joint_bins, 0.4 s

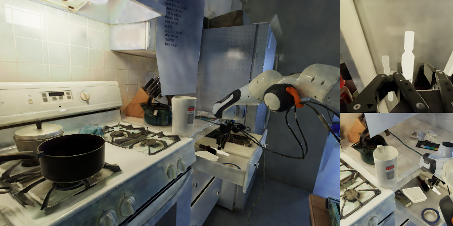R joints -27 67 -23 -61 31 127 -44, 598 -505 59, 9 0 -100, 16 99 1, 43. Camera 275 661 514, 52 -83 -21, -84 -55 7

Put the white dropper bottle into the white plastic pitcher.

126 138 129 137 128 130 130 128
